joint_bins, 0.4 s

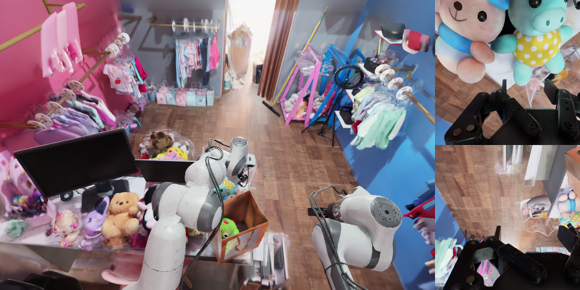R joints -5 -62 -6 -161 -4 127 -9, 348 -309 393, 46 -2 -89, 0 100 -2, 88. L joints -12 36 -9 -94 8 137 17, 679 5 126, 13 -3 -99, 68 73 7, 62. Camera -89 80 1163, 70 4 -71, 8 -100 2

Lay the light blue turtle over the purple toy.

128 128 128 128 128 128 128 255 123 142 133 135 129 135 126 181
